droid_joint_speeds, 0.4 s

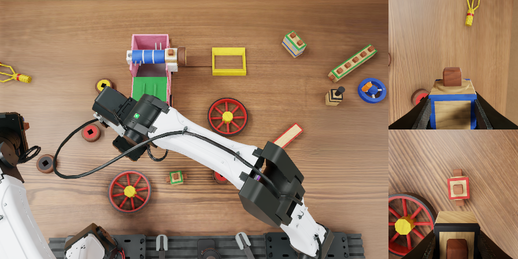R joints 59 125 111 -60 -5 5, 249 172 127, 8 28 -96, 81 -58 -10, 31. L joints 35 63 59 -46 5 -62, 257 415 234, 58 29 -76, 80 0 60, 31. Camera 20 23 905, 32 0 -95, -2 -100 -1

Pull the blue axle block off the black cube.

[0.04, 0.04, -0.11, 0.08, 0.05, -0.07, 1.00, 0.01, 0.00, 0.00, 0.01, 0.02, 0.01, 1.00]
